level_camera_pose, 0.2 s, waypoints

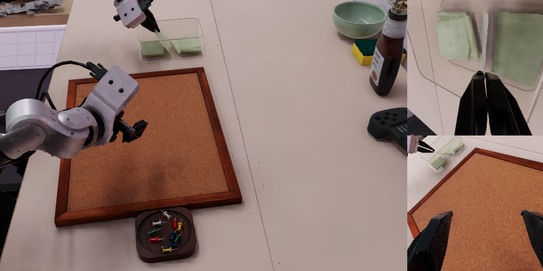R -133 483 628, 35 41 84, 78 38 -51, 66. L -122 538 1024, 56 83 9, -81 56 -14, 1. Camera 592, -1 65 76, 100 1 0
R467621407535541584578538449066 L469635506556583509419556486001

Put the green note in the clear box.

R467621407536541584577537448066 L469635506556583508418556488024
